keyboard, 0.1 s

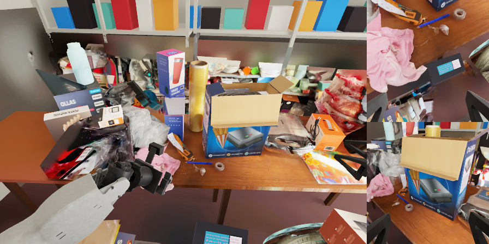R 493 395 404, -65 7 76, 76 0 65, 89. L -87 515 407, 37 71 60, 85 0 -52, 89. Base. Camera 711, 0 58 82, 100 0 0

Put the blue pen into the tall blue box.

B 5 -1 0.0
